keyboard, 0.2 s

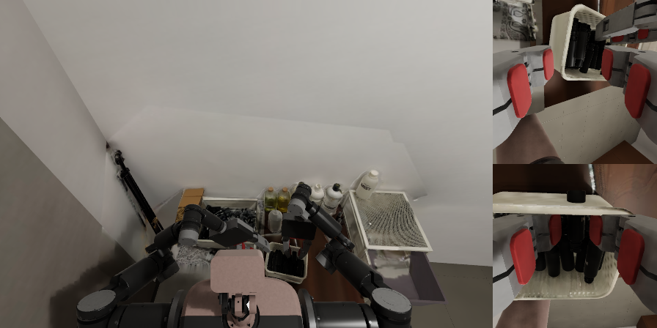R 210 1152 472, 1 98 -20, 98 -5 -20, 41. L 38 1041 446, 56 83 1, 83 -56 -2, 66. Camera 1223, -2 73 69, 100 2 0

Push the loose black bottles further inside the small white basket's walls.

R> f1 w1 L> x2
